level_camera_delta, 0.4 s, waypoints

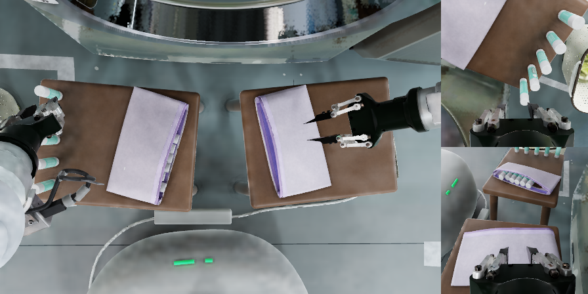R 211 637 10, -68 71 -16, -24 0 97, 30. L -251 583 52, -13 88 45, -93 4 -35, 36. Camera 956, 6 100 -3, 100 -6 0

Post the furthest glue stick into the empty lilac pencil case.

R500500499500500500499 L496507507507506507501
